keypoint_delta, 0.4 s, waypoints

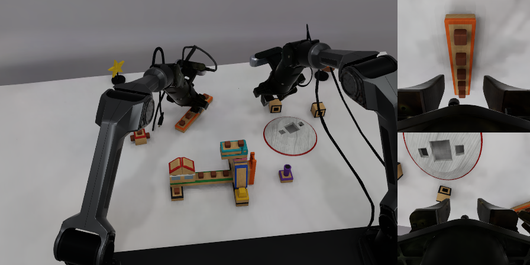R 197 935 995, -14 94 30, -91 -1 -41, 44. L -24 998 1036, 26 87 43, -85 -1 53, 53. Camera 1047, 0 73 68, 100 0 0

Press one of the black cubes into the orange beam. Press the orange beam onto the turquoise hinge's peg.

R513557554527499490525500533 L501499500496501502503500498
